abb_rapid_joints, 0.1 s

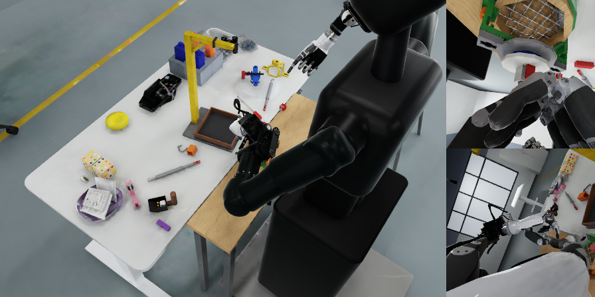R joints 71 -74 -2 104 24 6 -33, 340 -203 282, 22 97 -4, 37 -13 -92, 75, tips -14 98 193, -13 194 199, -26 128 150, -48 134 143, -69 139 137. L joints -36 21 -26 -103 88 -10 43, 323 8 129, -29 -74 -61, 95 -25 -15, 11, tips 57 139 190, 60 173 199, 60 135 146, 80 139 136, 101 145 128. Camera -145 775 1143, 40 -48 -78, -77 -64 0
T_ROB_R: MoveAbsJ [70.8,-74.4,-2.1,104.1,23.5,6.2,-33.1], vmax, fine, tool0;
T_ROB_R: g_MoveTo 75.5;
T_ROB_R: Set_thumb [-14.0,97.7,192.6];
T_ROB_R: Set_index [-12.7,194.1,198.8];
T_ROB_R: Set_middle [-26.3,127.5,149.7];
T_ROB_R: Set_ring [-47.7,133.9,143.5];
T_ROB_R: Set_little [-68.8,139.3,137.3];
T_ROB_L: MoveAbsJ [-35.8,20.7,-26.2,-102.9,87.6,-10.4,43.2], vmax, fine, tool0;
T_ROB_L: g_MoveTo 10.9;
T_ROB_L: Set_thumb [57.0,139.1,189.6];
T_ROB_L: Set_index [60.0,173.5,199.4];
T_ROB_L: Set_middle [59.8,135.4,146.1];
T_ROB_L: Set_ring [79.7,139.3,136.2];
T_ROB_L: Set_little [100.6,144.6,128.3];

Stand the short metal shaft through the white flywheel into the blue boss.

T_ROB_R: g_MoveTo 78.5;
T_ROB_R: Set_thumb [-14.1,98.3,192.7];
T_ROB_R: Set_index [-12.8,194.0,198.8];
T_ROB_L: MoveAbsJ [-36.0,20.6,-26.2,-102.9,87.6,-10.6,43.0], vmax, fine, tool0;
T_ROB_L: g_MoveTo 0.0;
